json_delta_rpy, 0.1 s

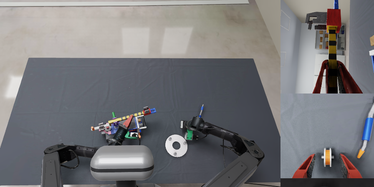R 422 -362 30, 27 -3 -96, -13 -99 -1, 52. L 412 -5 226, 86 -51 1, -1 -3 -100, 12. Camera 65 -30 1208, 45 -3 -89, -3 -100 2

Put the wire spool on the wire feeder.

{"right": {"position": {"x": 0.3, "y": -0.3, "z": -1.3}}, "left": {"grip": 0.00}}
